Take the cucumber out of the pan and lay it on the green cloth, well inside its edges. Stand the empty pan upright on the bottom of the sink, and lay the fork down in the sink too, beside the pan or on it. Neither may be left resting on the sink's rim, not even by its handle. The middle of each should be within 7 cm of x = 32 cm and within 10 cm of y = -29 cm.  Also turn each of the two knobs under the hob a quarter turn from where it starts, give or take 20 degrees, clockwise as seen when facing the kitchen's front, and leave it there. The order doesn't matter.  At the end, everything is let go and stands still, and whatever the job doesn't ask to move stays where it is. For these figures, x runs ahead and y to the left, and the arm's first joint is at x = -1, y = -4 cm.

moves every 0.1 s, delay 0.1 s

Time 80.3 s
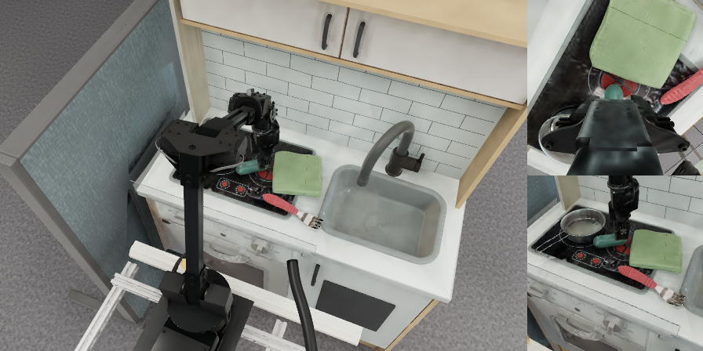C555 R499688392498600499473501596036

R500494500
R499497499
R500497500
hold
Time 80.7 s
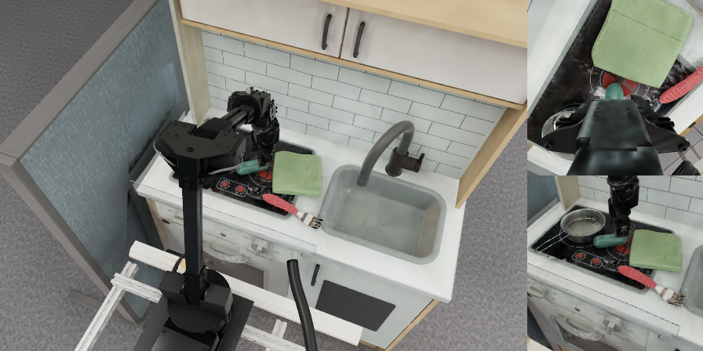C555 R499686392499600500473500596036

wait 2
R498509501
R497518501499501500500
R497523501
R498525500
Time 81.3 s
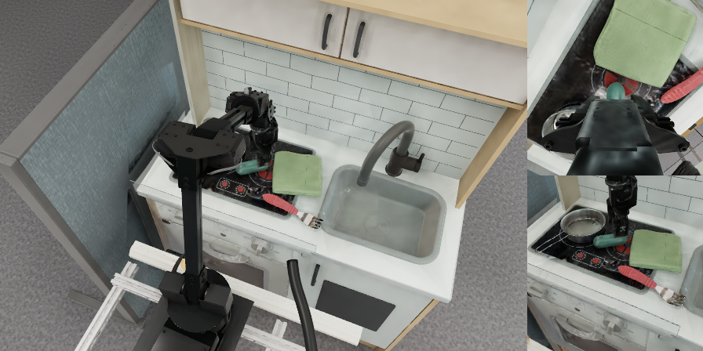C555 R499687393500600501471499596036

R498527498
R499528498498502501500
R500521498498502501476
R499514497497502501476
